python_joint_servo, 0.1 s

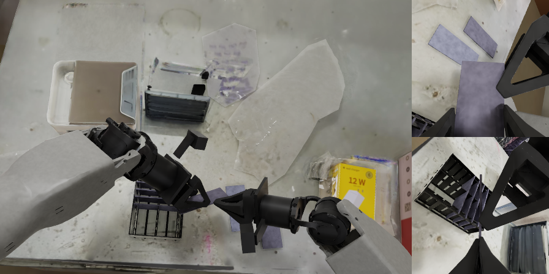R joints 0 -41 28 112 21 11 41, 463 -62 129, 33 81 -48, 72 11 69, 1. L joints 60 41 -88 -90 79 50 33, 481 -20 121, -33 -70 -64, -67 -31 68, 46. Camera 314 79 840, 37 -17 -91, -12 -98 13
right.servo_j([-0.002, -0.714, 0.484, 1.951, 0.373, 0.184, 0.721])
right.gripper.move(0.001)
left.servo_j([1.043, 0.710, -1.543, -1.578, 1.383, 0.870, 0.579])
left.gripper.move(0.046)

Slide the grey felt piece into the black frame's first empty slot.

right.servo_j([-0.003, -0.709, 0.483, 1.953, 0.373, 0.178, 0.723])
right.gripper.move(0.000)
left.servo_j([1.049, 0.708, -1.545, -1.573, 1.374, 0.865, 0.593])
left.gripper.move(0.001)
